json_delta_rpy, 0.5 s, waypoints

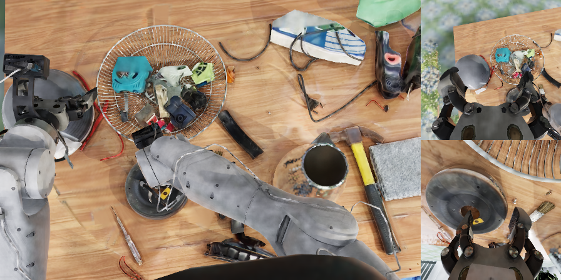R 407 62 24, 7 2 -100, 33 -94 0, 83. L 558 245 285, 80 -13 -58, -16 -99 -1, 120. Camera 190 1 1056, 28 -4 -96, -14 -99 0

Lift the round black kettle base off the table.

{"right": {"position": {"x": -1.8, "y": 0.2, "z": -7.3}, "rotation": {"roll": 0.1, "pitch": 0.5, "yaw": 0.0}, "grip": 0.34}}
